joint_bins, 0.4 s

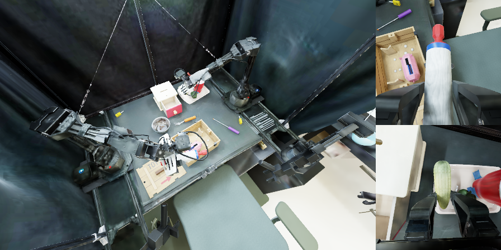R joints -20 7 25 -37 53 80, 224 -138 88, 51 0 -86, 18 -98 11, 23. L joints -47 -10 11 21 58 -38, -252 140 260, -15 -56 -82, -97 26 1, 39. Camera -434 216 837, 45 -26 -85, -50 -87 0

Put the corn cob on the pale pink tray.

125 139 132 120 116 142 0 128 128 128 128 128 128 0
